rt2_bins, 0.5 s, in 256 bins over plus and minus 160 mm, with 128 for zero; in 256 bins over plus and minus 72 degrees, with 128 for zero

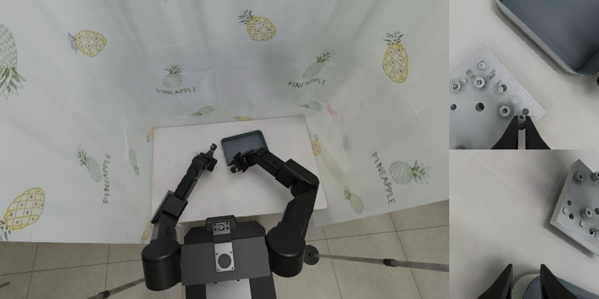R 448 -73 64, 0 69 -72, 77 46 44, 23. L 481 30 100, 37 -30 -88, -61 -79 2, 6. Camera 30 -17 1292, 40 -2 -92, -10 -100 -2

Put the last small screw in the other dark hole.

0 128 128 128 128 128 128 195 127 127 120 128 128 128 255
